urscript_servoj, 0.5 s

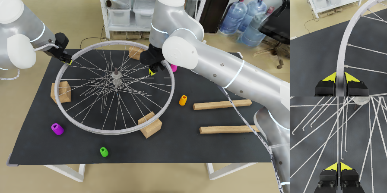R joints -7 -81 51 67 -84 -3 -63, 735 -55 81, -6 11 -99, 86 52 0, 4. L joints 3 -45 15 73 31 50 22, 797 388 84, 32 -13 -94, -39 -92 0, 14. Camera 150 15 722, 56 -4 -83, -1 -100 4
servoj([-0.1206, -1.4220, 0.8957, 1.1691, -1.4674, -0.0503, -1.0942]) # right
rq_move(243) # right
servoj([0.0566, -0.7791, 0.2650, 1.2731, 0.5399, 0.8654, 0.3877]) # left
rq_move(213) # left

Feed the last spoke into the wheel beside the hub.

servoj([-0.1323, -1.4312, 0.8970, 1.1825, -1.4685, -0.0392, -1.0781]) # right
rq_move(255) # right
rq_move(255) # left
